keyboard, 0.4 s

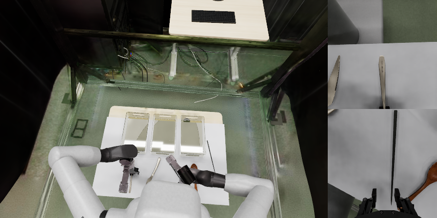R 114 1231 152, -1 100 -1, 84 1 54, 35. L -182 1279 216, -2 98 -20, -100 -1 7, 5. Camera 1292, 1 89 46, 100 -1 0

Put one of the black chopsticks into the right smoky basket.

R> d9 f7 w3 L> a1 r16 s1 z15
